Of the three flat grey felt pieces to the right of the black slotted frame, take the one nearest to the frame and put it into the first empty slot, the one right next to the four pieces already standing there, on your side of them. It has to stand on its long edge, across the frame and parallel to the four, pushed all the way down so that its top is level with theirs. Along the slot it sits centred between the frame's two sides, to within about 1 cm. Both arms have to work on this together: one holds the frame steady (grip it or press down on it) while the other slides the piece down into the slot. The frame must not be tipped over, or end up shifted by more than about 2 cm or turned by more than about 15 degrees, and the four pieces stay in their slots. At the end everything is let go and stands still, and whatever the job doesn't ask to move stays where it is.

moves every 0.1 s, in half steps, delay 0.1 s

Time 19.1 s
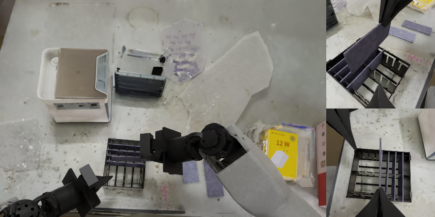C566 R510680293432573501499498600001e620663215 L492688281575546548556496417000e381611190

R485506490498506500499 L486512496502498500500
R487510492500506500499 L488510499504498500500
R487514492498506500499 L488512499
R487512492e476516479 L490512497
R489510493498504500499e476514479 L490512497502498500500
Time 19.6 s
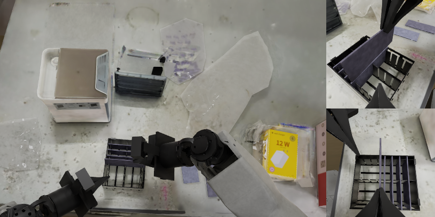C566 R506682291432574503504499600001e616665213 L490689281574544551557499418000e381612189

R489510491 L492510499e501508488
R495514493 L494512497
R500510498 L497512492
R502508500 L497506496
R502504500 L496504498
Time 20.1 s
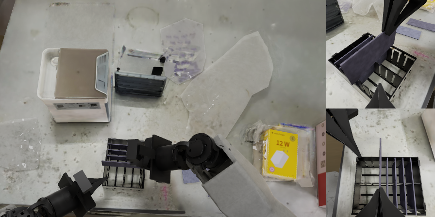C566 R504683290432573503505500600001e613667210 L489691281574543552558499418000e381613188

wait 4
R506504499500502500499 L502510498
R512506499 L503516494
R514504498 L503520494502500502500
R510502499 L507516491
R504506498 L505514495
